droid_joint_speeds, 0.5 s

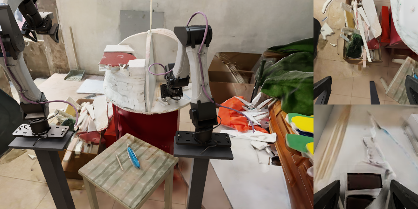R joints 21 115 39 34 10 6, 410 -182 586, 74 11 -66, 17 -98 3, 60. L joints 14 75 92 -78 5 11, 281 363 900, 48 3 -87, 2 -100 -2, 90. Camera -647 -187 1158, 85 6 -52, 7 -100 0

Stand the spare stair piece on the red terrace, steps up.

[0.00, 0.01, 0.03, -0.02, 0.00, 0.00, 0.77, 0.00, 0.00, 0.00, 0.00, 0.00, 0.00, 0.00]
